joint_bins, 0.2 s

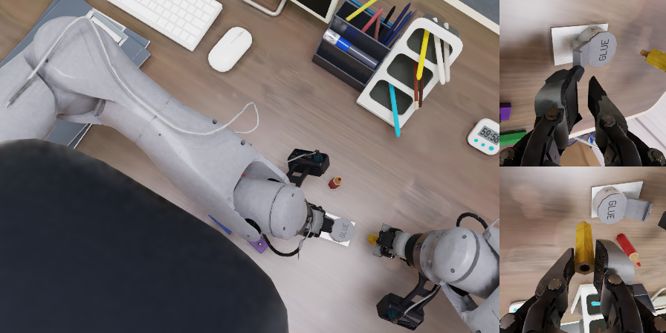R joints 38 -39 -66 -111 -140 -15 -34, 334 -246 122, -1 24 -97, -20 95 23, 19. L joints 14 -82 16 -96 -88 42 30, 304 -132 89, 20 -41 -89, 25 -85 45, 4. Camera 194 -44 967, 15 9 -98, 54 -84 0

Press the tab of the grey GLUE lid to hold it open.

128 128 128 127 128 128 128 0 127 121 128 134 125 130 131 8
